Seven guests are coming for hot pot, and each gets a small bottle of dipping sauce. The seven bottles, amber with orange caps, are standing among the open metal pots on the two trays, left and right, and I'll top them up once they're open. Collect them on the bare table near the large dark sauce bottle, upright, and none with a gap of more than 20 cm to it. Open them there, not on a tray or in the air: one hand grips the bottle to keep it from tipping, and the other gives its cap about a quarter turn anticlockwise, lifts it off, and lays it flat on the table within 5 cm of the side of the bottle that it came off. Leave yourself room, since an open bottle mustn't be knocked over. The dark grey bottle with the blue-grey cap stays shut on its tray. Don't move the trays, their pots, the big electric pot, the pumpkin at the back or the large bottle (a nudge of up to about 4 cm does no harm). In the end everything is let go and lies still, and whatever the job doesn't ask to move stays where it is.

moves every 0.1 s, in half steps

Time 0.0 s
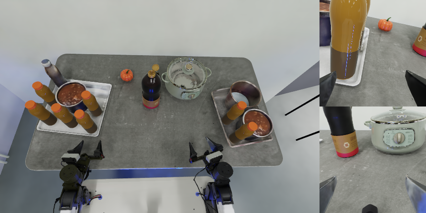C562 R560704313465518592594509534089 L432709309510524596597477495089

L496486504494500503481
L489472509490500508481
L480438519485502514490
L475418528480504519500
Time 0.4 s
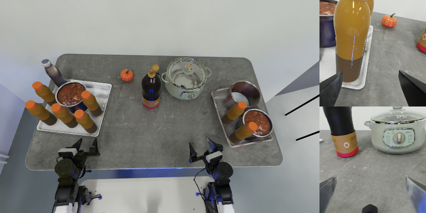C562 R560704313465518592594509534089 L429702311508534594598481498071

L468406541474506523500
L463408544467510524500
L464418543469512523500
L471430536468514520500
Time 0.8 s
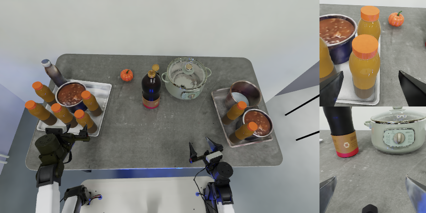C562 R560704313465518592594509534089 L423685320506550586600493497071

L480452522475514515500
L486466512482512511500
L494488503490508505500
hold
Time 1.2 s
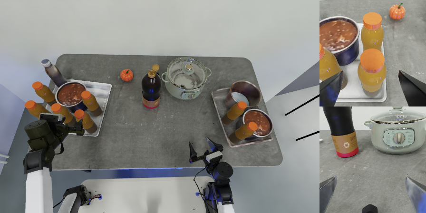C562 R560704313465518592594509534089 L419677324508561579600499491071

hold
hold
hold
L502508515500500500494
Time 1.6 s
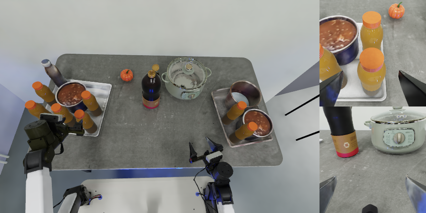C562 R560704313465518592594509534089 L419678324508561579600499490070

L504516528500500500494
L504528544
L503536554
L501532547
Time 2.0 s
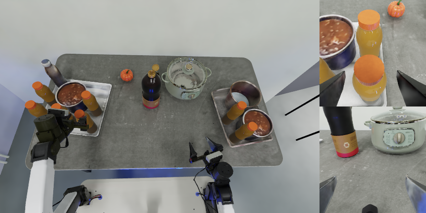C562 R560704313465518592594509534089 L421684331509562578599499489066

L499522537
L499512526
L497508519
L496504510
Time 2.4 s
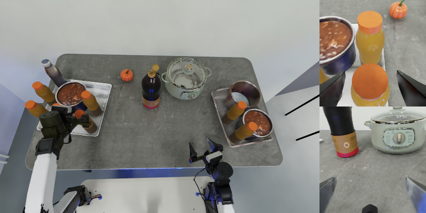C562 R560704313465518592594509534089 L421686336509562578599499489066

L497502506
hold
hold
hold
L499502501501498501460
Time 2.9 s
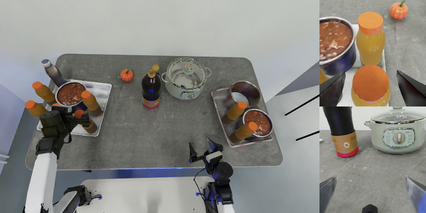C562 R560704313465518592594509534089 L421687336508561579599499490059

L499502501501498501460
R486500506499498499500 L500500500500500500460
R472498513496496496500 L500498500500500500460
R456496525491494495500 L500498500500500500461
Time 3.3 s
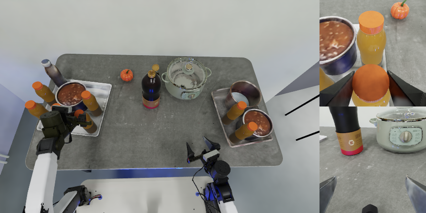C562 R555705314461521590592509538089 L421687336508561579600500490041

R446490533491494495500 L500498500500500500461
R433486539494494495500 L500482500
R424488542494494495500 L500464500
R413492548496496496500 L509448505501504501490
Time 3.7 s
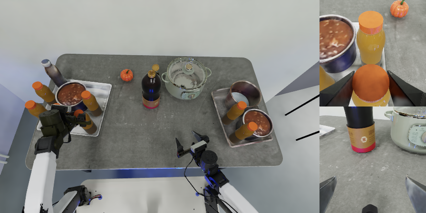C562 R541705320456530585590507544089 L421684335508563577600499490041

R405496552496496496500 L516436512504508501490
R398502554 L538454521506518500490
R392508554501502499500 L557472530506528500490
R392514554503506500500 L580488545506540500490
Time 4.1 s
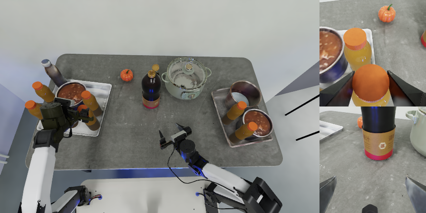C562 R520706330455533583589505546089 L429679339517564575598498479041

R392516554503506500500 L589492556506546500490
R392520554506506500500 L589488572508550500490
R392524554506506500500 L582480582511552499490
R394526552506508500500 L564478593511554499490
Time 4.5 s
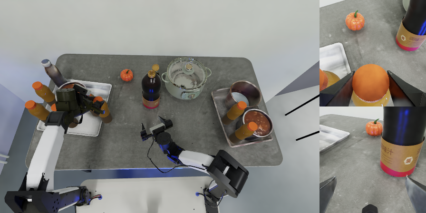C562 R498708341458530585590503544089 L444680353539564566587497451041

R395528551506508500500 L549482598510556498490
R396534549506506500500 L537486593507556498490
R396538549507506498500 L533488586504556498490
R397540552507508498500 L536490570506550497490
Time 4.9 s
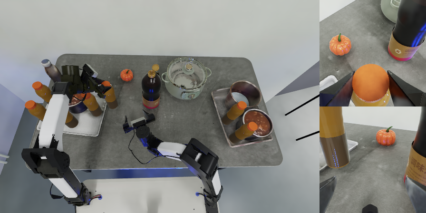C562 R477711351460524589591502541089 L449679373558563551567499426041

R398544554508508497500 L538494556504546496490
R411550563505506494500 L533514535501534496490
R424554572504504493500 L529532518501526496490
R445556585501504493500 L520536507500516494490
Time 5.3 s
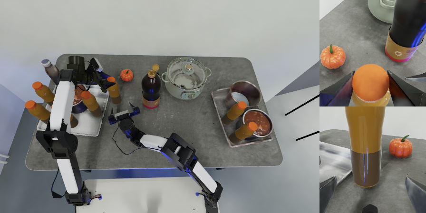C562 R460714363462518591592501538089 L453683380565564541554498416041

R460558593497502492500 L516532503503510494490
R470556581494500492500 L511518502505506494490
R476556562494498492500 L510510501505506494490
R481554539495498493500 L506508500503504497490
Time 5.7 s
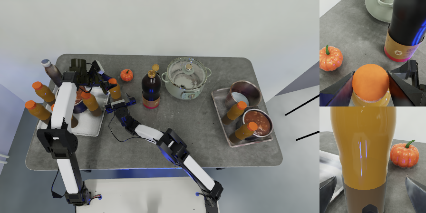C562 R454717380465517592593500536089 L454688380568562540552499414041

R486552528494498492500 L506508500
R491546519495498493500 L504508498
R492544515495498493500 L504508498
R496544507494498495500 L504508498
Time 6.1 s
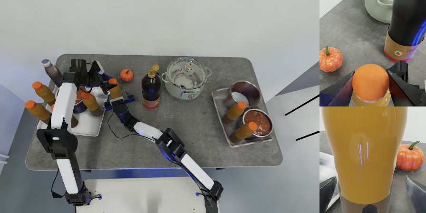C562 R451718384464518592593499536089 L454688380568561540551499414041

R500544500494498495500 L504508498
R501542499496500496500 L503508500
R501540499496500496500 L501508499
R501538499 L501506499
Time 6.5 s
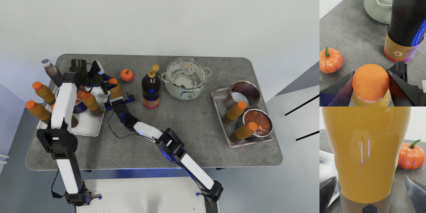C562 R451720384464519591593499537089 L455688380569561540550499414041

R501540499 L501506499
R500530500 L501506499
R500514500 L500506500
R500506500 L500506500
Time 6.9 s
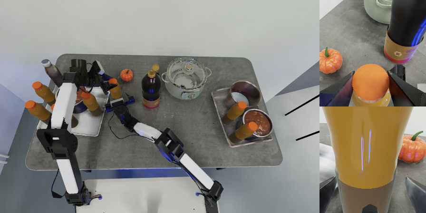C562 R451724384464521591593498537089 L455688380569561540550500414041

L499504499
L499504499
L499504499
L499504499
L499504499
L499504499
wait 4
R497498500500500500460 L499500499
R496498499500500500460 L497498497
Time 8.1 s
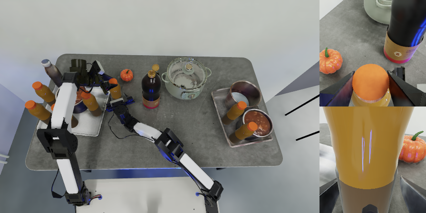C562 R451724384464521591593498537074 L455688381569561539550499413041

R494500497500500500460
R499502499501502499460
R499502499500502497460
R500502497500502497460
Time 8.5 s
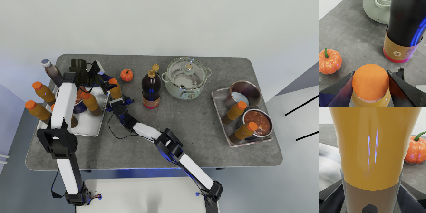C562 R450724384463521591593499538058 L455688380569561539549500413041

R500504497 L496498502500484500490
R500506497 L497500503500468500490
R500506497 L495498509497444500490
R501504499 L492498512497428500490
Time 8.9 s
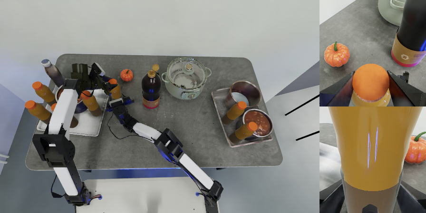C562 R450724384464521591593498537058 L454688380558561554568501427041

R500506497 L491498510499418499490
R500506497 L492496509500418497490
R501506499 L488498508498414493490
R500504497 L485500505498412493490
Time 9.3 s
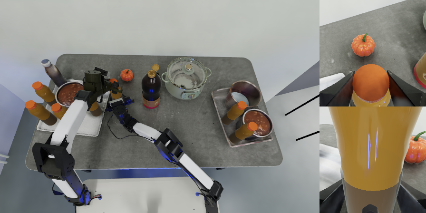C562 R450724384464520591593499537058 L454688381528562574593502463041

R500506497 L487498502500418494490
R500506497 L489498501500418494490
R500504497 L490498499501420493490
R500504497 L491500498503420494490
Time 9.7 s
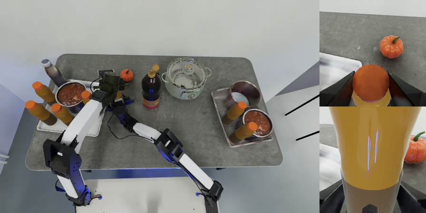C562 R450724384464520591593498537058 L452688382481562576597503522041

R499504499 L493494496503434494490
R499504499 L494486495503446494490
R499504499 L496468496503470494490
L500450497504488496490
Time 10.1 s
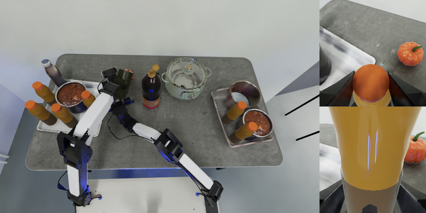C562 R450724384465520592593497536058 L451686381459563566587504550041

L501456501506498497490
L502470504506500497490
L503482506506502497490
L503480508508502497490
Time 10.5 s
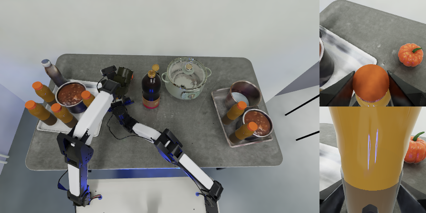C562 R450724384465520592593497536058 L451684380458563566586505550041

L503480508510500495490
L502480507508500494490
L503480506507502495490
L502484504506502497490
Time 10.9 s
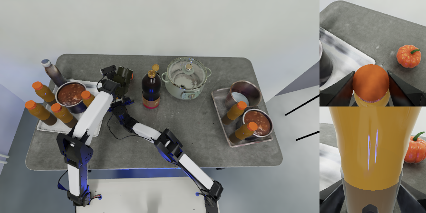C562 R450724384465520591593497536058 L451683381459562567587503550041

L502488504
L500496503
hold
hold
hold
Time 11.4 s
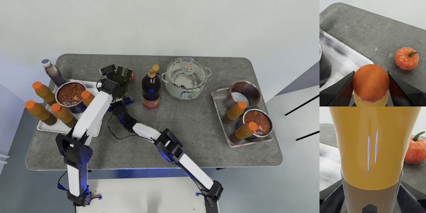C562 R450724384465521591593498536058 L451682381460562568587502550041

R500500500500500500532
R500500500500500500532
R501498501500500500525
R500480503504502504507
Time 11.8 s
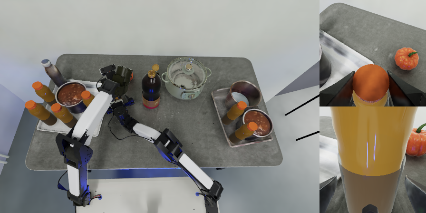C562 R450728383464524590593497538087 L451682381460561568587502550041

R509472484506502505500
R517470464504502504500
R523462429504500504500 L506494484
R530458404504500504500 L514490470500504500490
